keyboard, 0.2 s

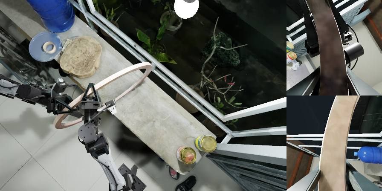R -207 757 212, 3 -22 98, -6 97 22, 34. L -290 795 126, 92 -22 -32, -34 -86 -39, 35. Camera 1352, 0 97 22, 100 0 0

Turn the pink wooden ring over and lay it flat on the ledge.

R> x34 L> i1 x35
